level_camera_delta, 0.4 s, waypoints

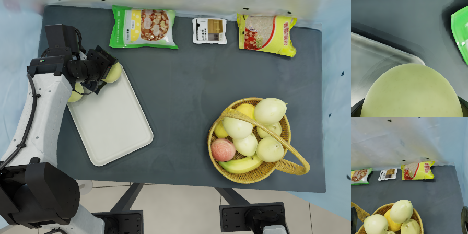R 387 347 -55, -13 34 93, 97 22 5, 98. L -196 651 213, 27 91 32, 53 -41 74, 78. Camera 711, 2 99 10, 100 -2 0

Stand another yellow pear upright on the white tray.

R500500500 L500519495496500500495
